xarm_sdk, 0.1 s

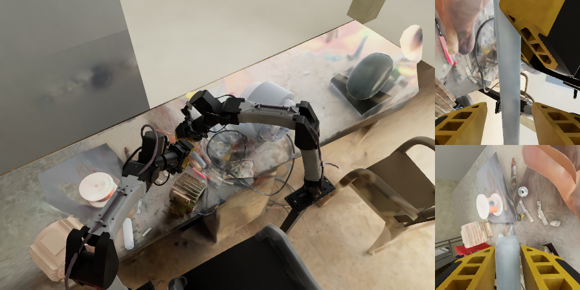R 380 -13 222, 32 70 -64, -4 -67 -75, 24. L 289 -3 239, 18 -82 -55, 14 -53 84, 47. Camera -194 189 1037, 48 -31 -82, -52 -85 2
right.set_servo_cartesian([379.6, -13.1, 222.5, -130.7, -10.7, -15.3])
right.set_gripper_position(216)
left.set_servo_cartesian([289.3, -3.4, 238.7, 123.3, 1.0, 13.2])
left.set_gripper_position(428)

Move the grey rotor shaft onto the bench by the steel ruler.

right.set_gripper_position(0)
left.set_servo_cartesian([300.7, -13.0, 231.1, 124.1, 0.3, 15.2])
left.set_gripper_position(421)
